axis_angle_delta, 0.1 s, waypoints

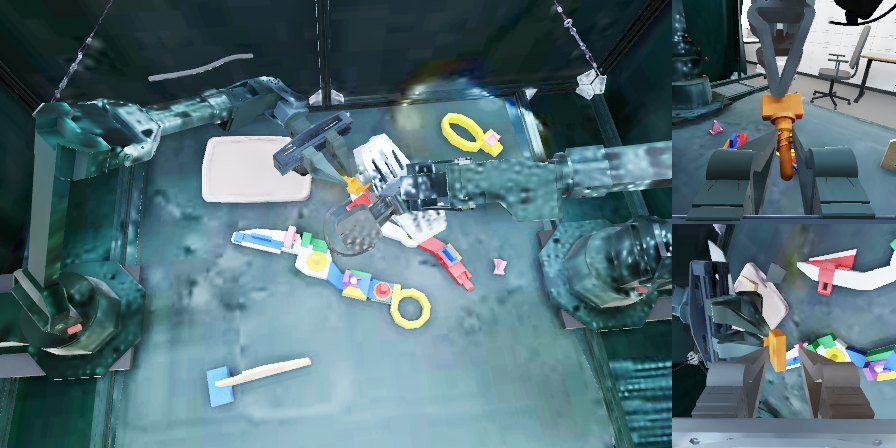R 124 -43 201, 42 41 -81, -67 -47 -58, 28. L 160 -12 175, -83 -56 -6, -56 82 7, 13. Camera -168 27 795, 37 -3 -93, -9 -100 -1

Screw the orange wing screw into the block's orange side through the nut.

right position: 0.2 0.0 -0.2; rotation: 0.64 -0.73 -0.26 3.0; gripper: 2.8
left position: 0.0 0.0 0.0; rotation: -0.15 0.01 0.99 0.2; gripper: 0.1
